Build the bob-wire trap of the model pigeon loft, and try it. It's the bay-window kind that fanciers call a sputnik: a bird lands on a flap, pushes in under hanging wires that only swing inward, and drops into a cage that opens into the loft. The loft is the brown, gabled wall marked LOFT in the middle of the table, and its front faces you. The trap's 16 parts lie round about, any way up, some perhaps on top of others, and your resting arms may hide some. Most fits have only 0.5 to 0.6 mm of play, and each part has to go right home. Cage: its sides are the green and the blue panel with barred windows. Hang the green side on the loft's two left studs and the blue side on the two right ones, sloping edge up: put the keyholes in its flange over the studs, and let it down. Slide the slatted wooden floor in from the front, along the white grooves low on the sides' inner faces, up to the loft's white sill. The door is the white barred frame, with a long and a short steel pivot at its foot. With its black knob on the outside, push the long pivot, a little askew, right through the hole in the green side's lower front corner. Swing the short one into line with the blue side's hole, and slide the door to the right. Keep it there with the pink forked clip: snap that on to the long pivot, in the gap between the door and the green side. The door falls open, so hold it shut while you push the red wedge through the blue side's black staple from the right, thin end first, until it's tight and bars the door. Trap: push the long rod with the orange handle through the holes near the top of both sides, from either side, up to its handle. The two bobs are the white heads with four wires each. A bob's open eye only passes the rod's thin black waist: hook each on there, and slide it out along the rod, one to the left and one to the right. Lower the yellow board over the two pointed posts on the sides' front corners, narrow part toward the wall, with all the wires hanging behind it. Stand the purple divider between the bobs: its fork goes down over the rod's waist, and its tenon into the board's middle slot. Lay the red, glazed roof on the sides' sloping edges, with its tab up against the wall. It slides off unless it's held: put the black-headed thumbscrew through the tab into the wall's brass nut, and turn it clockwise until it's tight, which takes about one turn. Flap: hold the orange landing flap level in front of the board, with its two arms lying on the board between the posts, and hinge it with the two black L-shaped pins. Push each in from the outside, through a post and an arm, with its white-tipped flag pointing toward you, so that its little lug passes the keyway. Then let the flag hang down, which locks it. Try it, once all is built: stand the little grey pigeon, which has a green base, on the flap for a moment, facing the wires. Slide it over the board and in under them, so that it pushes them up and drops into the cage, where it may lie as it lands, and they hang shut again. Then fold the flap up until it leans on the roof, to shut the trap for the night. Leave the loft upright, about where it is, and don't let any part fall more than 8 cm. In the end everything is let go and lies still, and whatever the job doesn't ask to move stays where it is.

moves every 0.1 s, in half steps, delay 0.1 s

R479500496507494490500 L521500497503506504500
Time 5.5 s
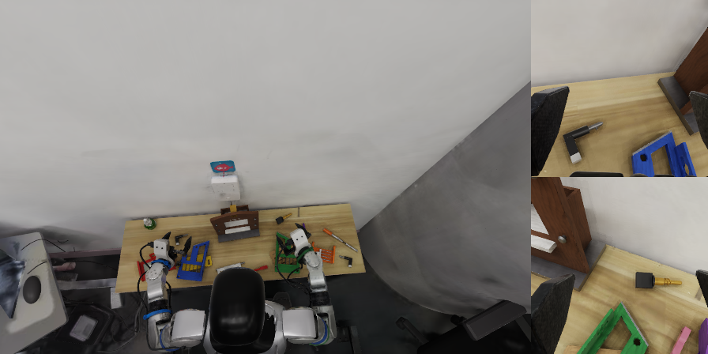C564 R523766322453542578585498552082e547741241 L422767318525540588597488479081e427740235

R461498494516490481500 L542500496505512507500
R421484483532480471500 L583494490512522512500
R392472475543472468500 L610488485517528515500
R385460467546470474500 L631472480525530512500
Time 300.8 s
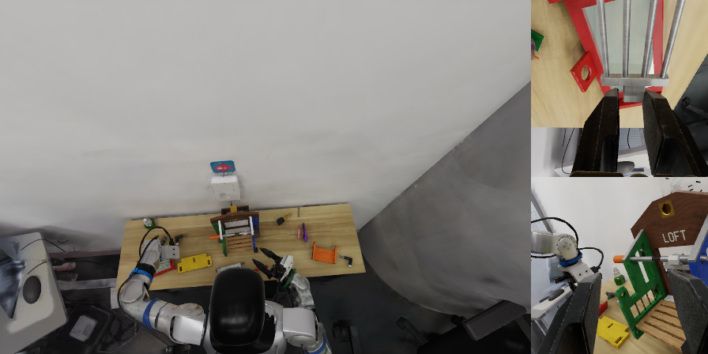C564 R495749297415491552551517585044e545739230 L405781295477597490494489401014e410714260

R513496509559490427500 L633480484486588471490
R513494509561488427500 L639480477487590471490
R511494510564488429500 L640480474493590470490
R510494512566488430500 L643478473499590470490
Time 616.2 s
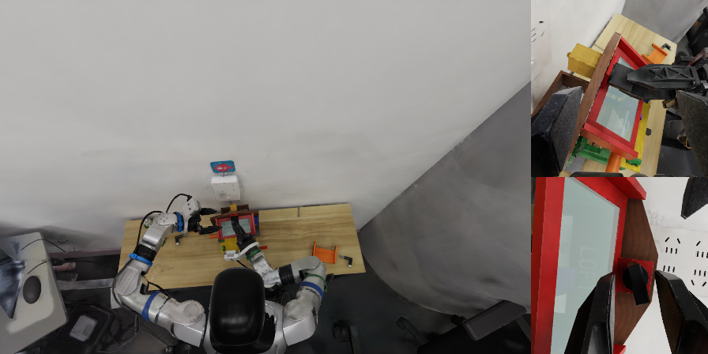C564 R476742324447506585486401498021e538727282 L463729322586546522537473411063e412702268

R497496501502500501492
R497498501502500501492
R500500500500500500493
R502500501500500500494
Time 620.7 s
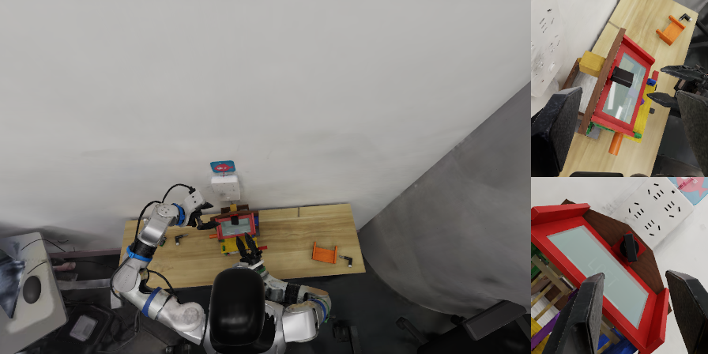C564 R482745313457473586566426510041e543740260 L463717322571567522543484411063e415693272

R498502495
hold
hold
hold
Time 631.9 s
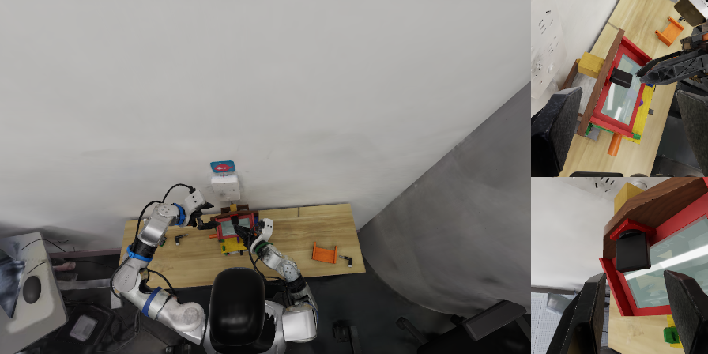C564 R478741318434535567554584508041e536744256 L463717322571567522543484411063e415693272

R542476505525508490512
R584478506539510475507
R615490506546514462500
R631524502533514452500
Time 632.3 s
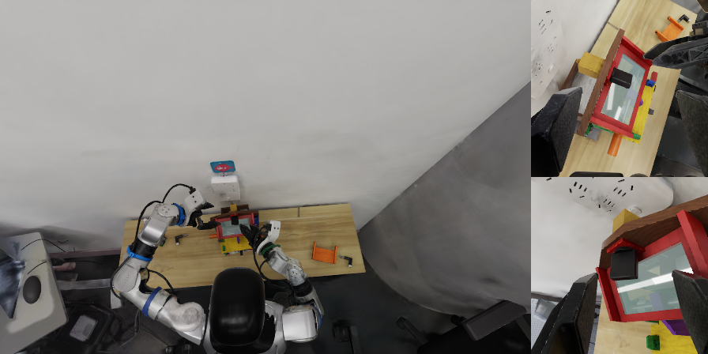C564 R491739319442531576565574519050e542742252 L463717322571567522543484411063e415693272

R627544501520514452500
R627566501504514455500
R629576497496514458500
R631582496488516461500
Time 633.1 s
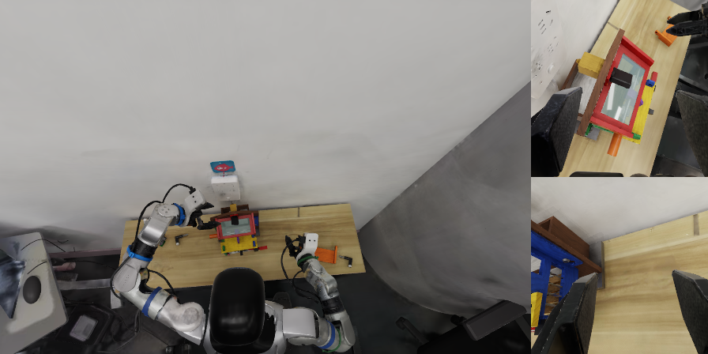C564 R533765314475557578593536504050e558731236 L463717322571567522543484411063e415693272

R646568472486524466500
R644564462486522466500
R646562454487520464500
R636554451487518464500
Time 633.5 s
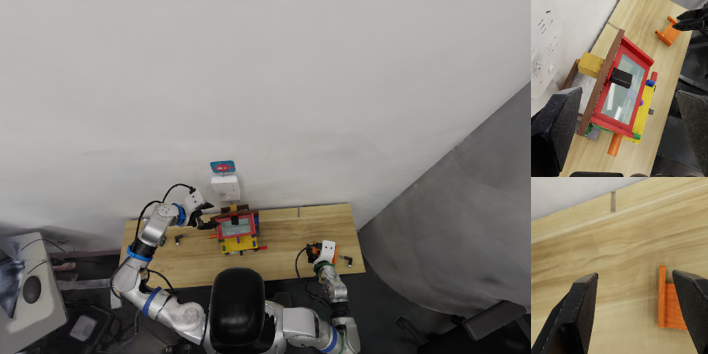C564 R558779306498568573598516488050e559728232 L463717322571567522543484411063e415693272

R625546451487516467500
R597532459491512473500
R578522465493508479500
R548508479496504485500
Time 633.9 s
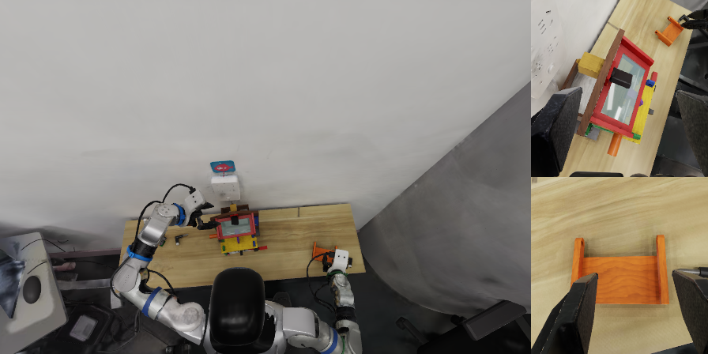C564 R570785300510571570598504482050e559727230 L463717322571567522543484411063e415693272

R531502487498502490500
R521498493499502493500
R519498494498502495500
R517498493
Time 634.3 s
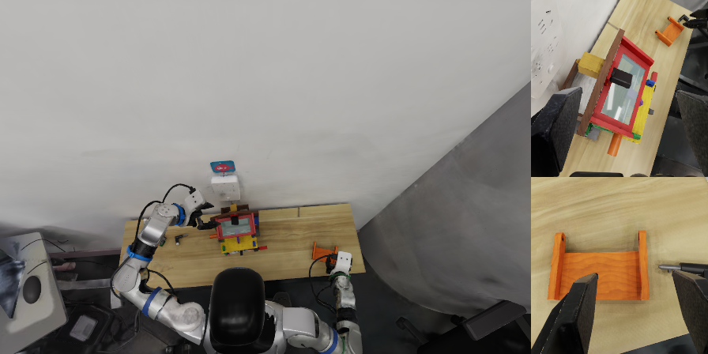C564 R572785299511571569598502482050e559727230 L463717322571567522543484411063e415693272

R517498493
R515498496
R512498499
R507498499
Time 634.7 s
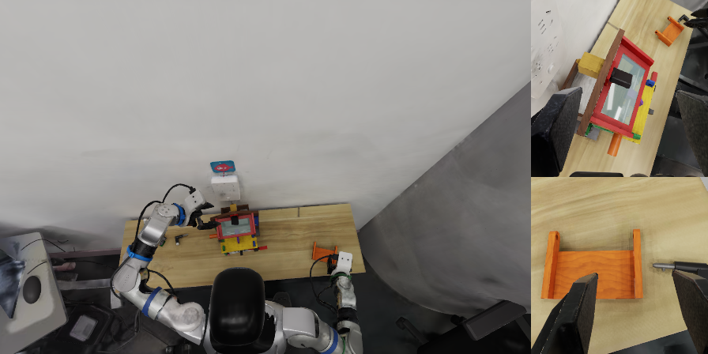C564 R574785298513572569598500481050e560727230 L463717322571567522543484411063e415693272

R503498499
hold
hold
hold
R505512513501500498475
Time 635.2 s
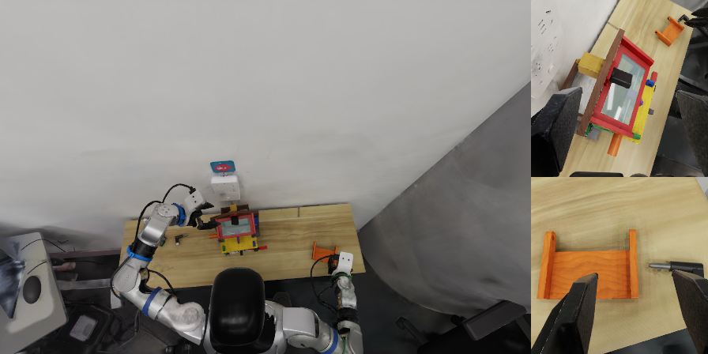C564 R574785299514571569598500481045e560727231 L463717322571567522543484411063e415693272

R507524521501500498475
R505528516498502499486
R501530507
R500526509
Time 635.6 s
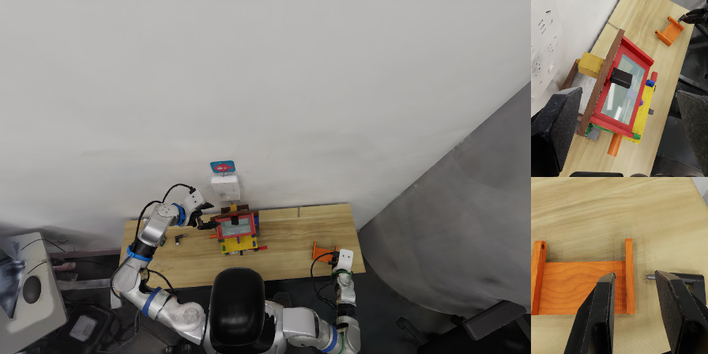C564 R576789302515571569598499480026e559729234 L463717322571567522543484411063e415693272

R501524512
R500522509
R497516505
R496516507
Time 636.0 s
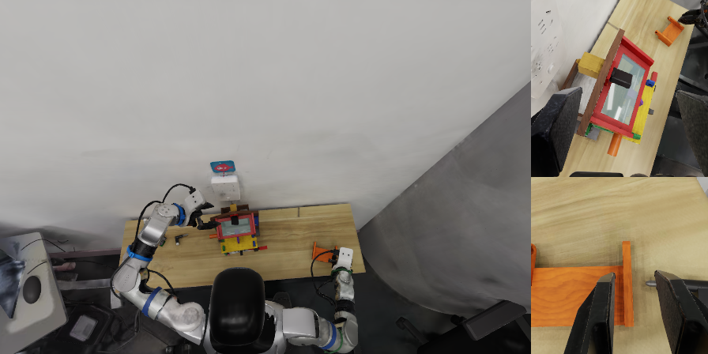C564 R577791304516571569598498479026e558731237 L463717322571567522543484411063e415693272

R496516509
R496516513
R494514508
R494510504
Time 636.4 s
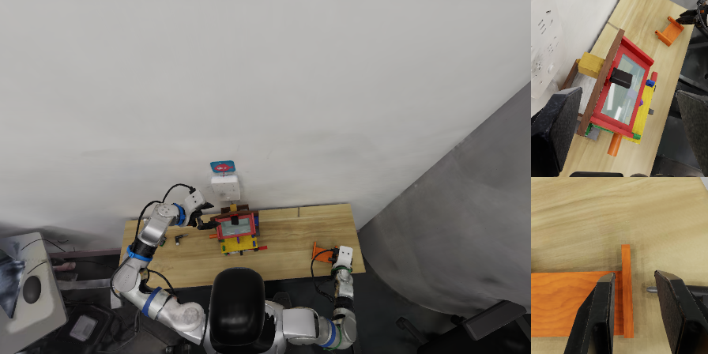C564 R578793305516571569598498479026e558732239 L463717322571567522543484411063e415693272

R493508501
R492506503
R492504503
R490504502
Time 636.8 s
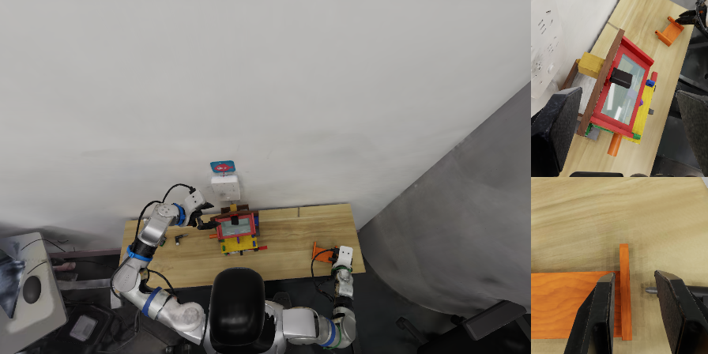C564 R577793305516571568598498479026e558732240 L463717322571567522543484411063e415693272

R493504501
R495502502
hold
hold
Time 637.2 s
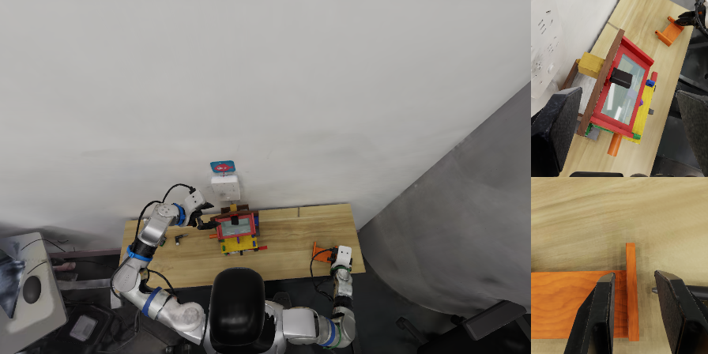C564 R577794306515571568598499480026e557733240 L463717322571567522543484411063e415693272

hold
R500502504499500497500
R499504506
R501508507
R504510506
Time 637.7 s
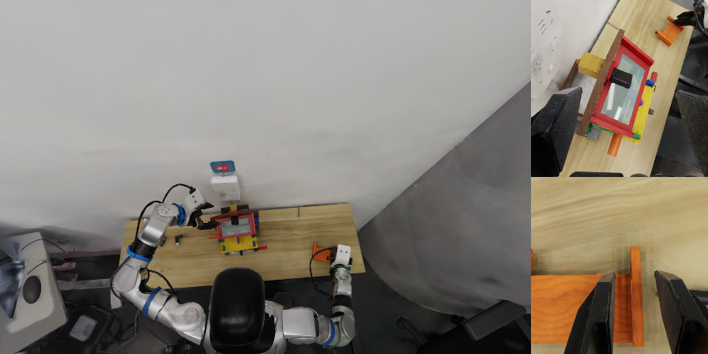C564 R576794307515571568598498480026e557733242 L463717322571567522543484411063e415693272

R504512509
R504514509
R504512506
R504510504
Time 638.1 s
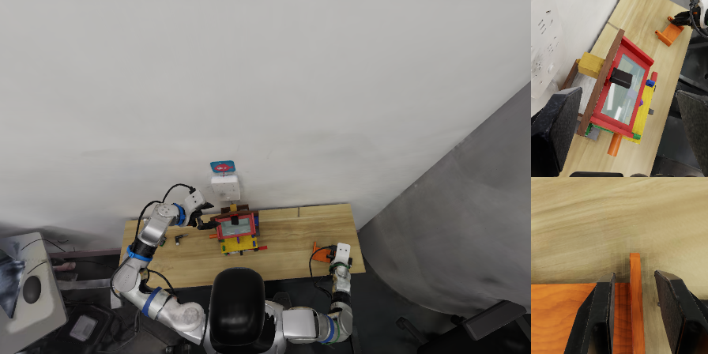C564 R577796309515571568598498480026e556734244 L463717322571567522543484411063e415693272

R504510506
R502510505
R503506504
hold
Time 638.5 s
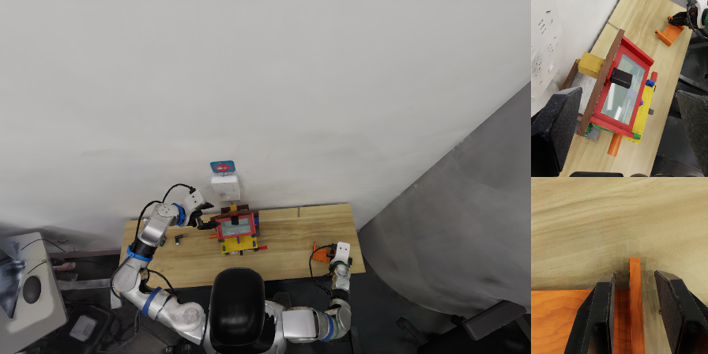C564 R577797310515571568598498480026e556735246 L463717322571567522543484411063e415693272

hold
hold
hold
R498500499500500500475
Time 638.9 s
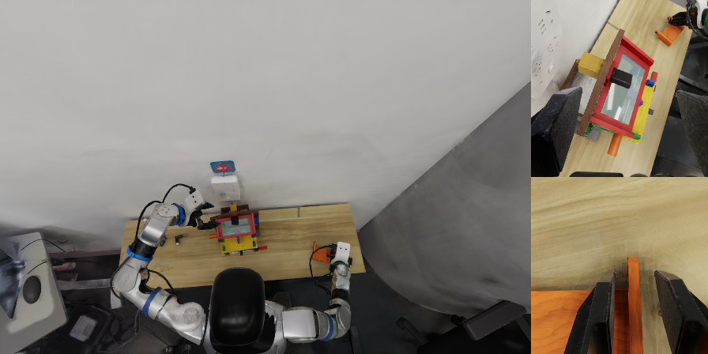C564 R577797310515571568598498480019e555735246 L463717322571567522543484411063e415693272

R500500500500500500475
R500500500500500500488
R501502498500500500494
R501500498500500500494
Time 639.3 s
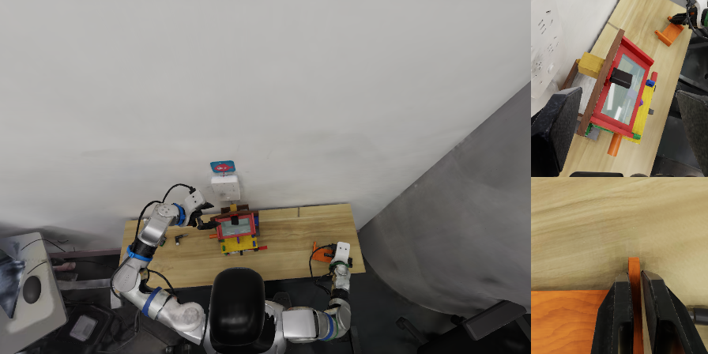C564 R577797310515571568598498480007e555735246 L463717322571567522543484411063e415693272

R501500498500500500494
hold
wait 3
R501478498 L496498498513506506481
R501456498 L493496496525514512481
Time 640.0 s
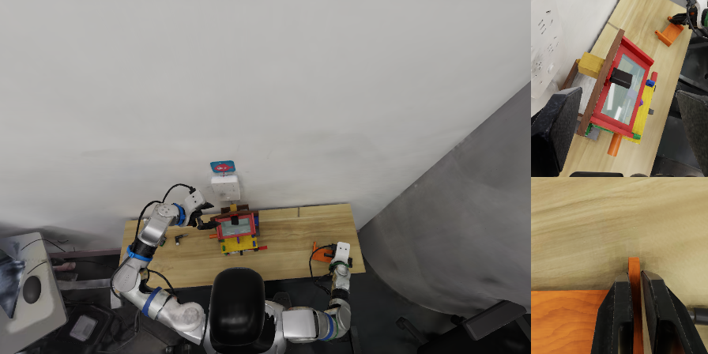C564 R577796309515572568598497482007e556734244 L462717322570567524542488410052e414692270

R479444507510500507494 L491492491547526526488
R460434527523500516494 L488490488563534536500
R420426534539500530494 L492488480570542544500
R393418536548502542494 L496490476572546549500
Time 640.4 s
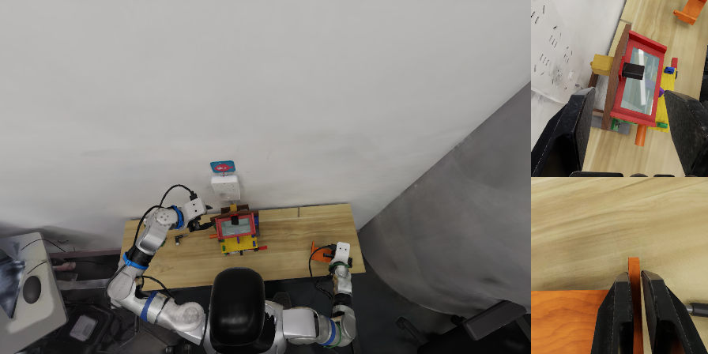C564 R571789310510568573598505482007e557733239 L461715320563570533526521406045e412691265

R376406534552502548494 L503496472568550552500
R372396537554502549494 L504500470567550554500
R375390532549500545494 L510506467564554556500
R372394524543498544494 L510512462561554557500
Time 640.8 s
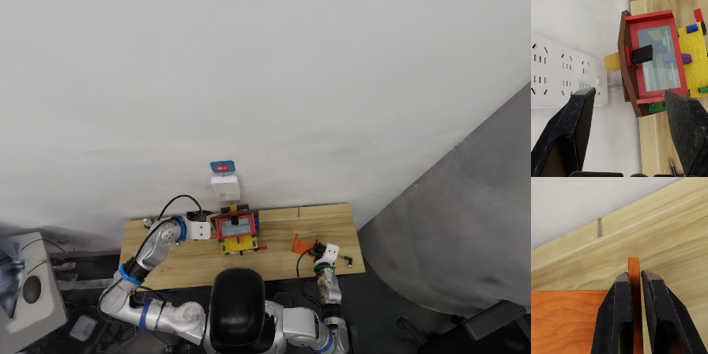C564 R549775314495545589592537486007e551736231 L461714314552572545486559421045e410689258

R368392519537492538494 L516520459557558560500
R369394517532490534494 L518526455553560560500
R369394513529486528494 L521534453549562558500
R369394511527484522494 L520542452548564557500
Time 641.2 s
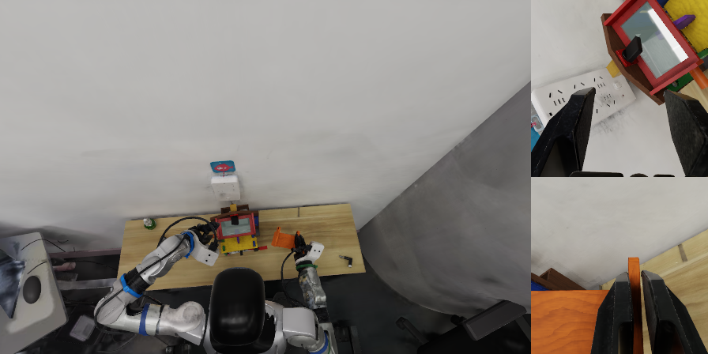C564 R527758318484526595583556499007e545739230 L464717307545572553441568456045e409688253

R378396507524482514494 L524552447545570554500
R390406501521482508494 L525556445542572550500
R412428497516484504494 L530564444539576542500
R433442496513488500494 L535568444539580533500
